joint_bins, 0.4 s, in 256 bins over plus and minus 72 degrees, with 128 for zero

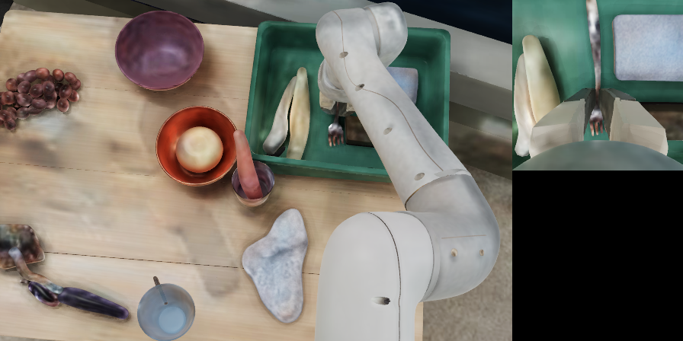R joints 3 74 35 33 -31 78 22, 755 -144 23, -1 0 -100, -3 -100 0, 17. Camera 217 -39 1242, 32 2 -95, 8 -100 0

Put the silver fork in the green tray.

116 111 132 142 130 134 125 71
